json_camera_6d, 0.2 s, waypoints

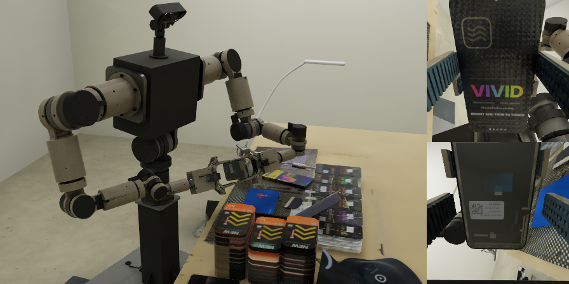R 70 111 1823, 81 -18 56, 23 97 -2, 76. L 93 103 1801, -80 20 -57, -26 -97 1, 68. Base. Camera 871, 0 -94 -34
{"right": {"position": [0.070, 0.111, 1.823], "rotation": [0.545, -0.147, -0.825, 0.231, 0.973, -0.021], "gripper": 0.076}, "left": {"position": [0.093, 0.103, 1.801], "rotation": [0.549, -0.156, -0.821, -0.256, -0.967, 0.012], "gripper": 0.068}, "base": [0.000, 0.000, 0.000]}

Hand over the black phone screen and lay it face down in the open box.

{"right": {"position": [0.076, 0.109, 1.829], "rotation": [0.549, -0.145, -0.823, 0.221, 0.975, -0.024], "gripper": 0.076}, "left": {"position": [0.093, 0.103, 1.800], "rotation": [0.550, -0.154, -0.821, -0.255, -0.967, 0.011], "gripper": 0.057}, "base": [0.000, 0.000, 0.000]}
